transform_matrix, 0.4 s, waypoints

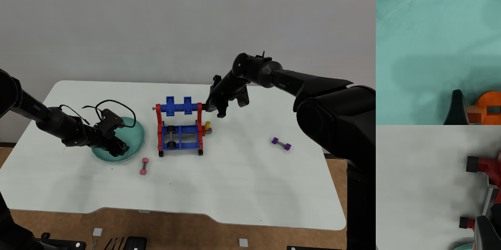R 464 -58 139, 16 39 -91, -97 -10 -22, 20. L 357 257 29, 37 -25 -90, -55 -83 0, 53. Camera 10 -9 658, 58 3 -82, 6 -100 0
right matrix: 0.171 -0.972 0.163 0.464 -0.917 -0.096 0.387 -0.058 -0.361 -0.216 -0.907 0.139; gripper: 0.020
left matrix: 0.749 -0.553 0.365 0.357 -0.495 -0.833 -0.246 0.257 0.440 0.003 -0.898 0.029; gripper: 0.053

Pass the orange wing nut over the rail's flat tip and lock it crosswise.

right matrix: 0.169 -0.973 0.158 0.462 -0.917 -0.096 0.388 -0.056 -0.363 -0.210 -0.908 0.139; gripper: 0.000
left matrix: 0.798 -0.436 0.417 0.373 -0.404 -0.899 -0.167 0.277 0.448 -0.036 -0.893 0.065; gripper: 0.012
